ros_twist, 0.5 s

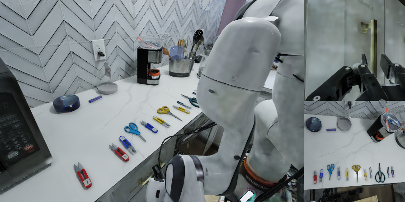R 324 181 -126, 60 -48 -63, -69 8 -72, 29. Camera 152 512 478, 48 -70 -53, -81 -59 5

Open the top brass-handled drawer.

twist: {linear: {x: 0.016, y: -0.014, z: -0.019}, angular: {x: 0.00, y: -0.01, z: 0.00}}
gripper: {position: 0.029}
